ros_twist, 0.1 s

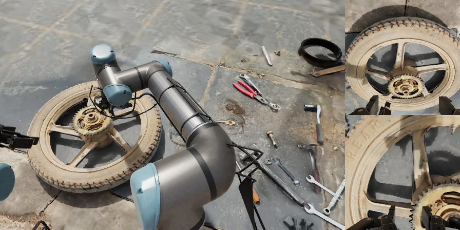R 602 250 195, 13 10 -99, -66 75 -1, 44. L 331 421 352, 55 -16 -82, 29 96 0, 87. Camera -29 -69 966, 63 7 -78, 12 -99 0

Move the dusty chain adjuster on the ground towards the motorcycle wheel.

right_twist: {linear: {x: 0.066, y: -0.257, z: -0.035}, angular: {x: -0.08, y: 0.08, z: 0.37}}
right_gripper: {position: 0.044}
left_twist: {linear: {x: 0.000, y: 0.000, z: 0.000}, angular: {x: 0.00, y: 0.00, z: 0.00}}
left_gripper: {position: 0.087}
